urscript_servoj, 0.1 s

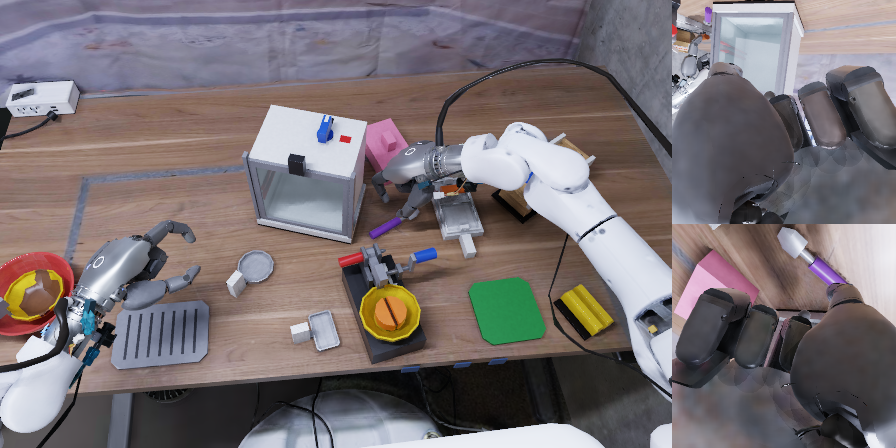R joints -27 -42 -32 -86 -38 24 42, 581 -135 69, -4 7 -100, -88 -47 0, 29, tips -32 -138 248, -31 -178 250, -8 -135 152, 11 -139 143, 32 -146 135. L joints 92 87 8 -109 2 -22 38, 446 220 180, 34 -76 -56, 91 12 38, 37, tips -23 144 241, -22 187 241, 0 141 147, 18 145 139, 35 150 128. Camera 36 32 885, 53 -5 -84, -10 -100 0
servoj([-0.4738, -0.7382, -0.5533, -1.4974, -0.6647, 0.4271, 0.7345]) # right
rq_move(177) # right
set_thumb([-0.032, -0.138, 0.248]) # right
set_index([-0.031, -0.178, 0.250]) # right
set_middle([-0.008, -0.135, 0.152]) # right
set_ring([0.011, -0.139, 0.143]) # right
set_little([0.032, -0.146, 0.135]) # right
servoj([1.6078, 1.5145, 0.1361, -1.9109, 0.0366, -0.3801, 0.6557]) # left
rq_move(156) # left
set_thumb([-0.023, 0.144, 0.241]) # left
set_index([-0.022, 0.187, 0.241]) # left
set_middle([0.000, 0.141, 0.147]) # left
set_ring([0.018, 0.145, 0.139]) # left
set_little([0.035, 0.150, 0.128]) # left

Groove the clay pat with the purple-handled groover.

servoj([-0.5159, -0.7121, -0.5771, -1.5001, -0.7198, 0.3861, 0.6875]) # right
rq_move(174) # right
set_middle([-0.009, -0.135, 0.152]) # right
rq_move(149) # left
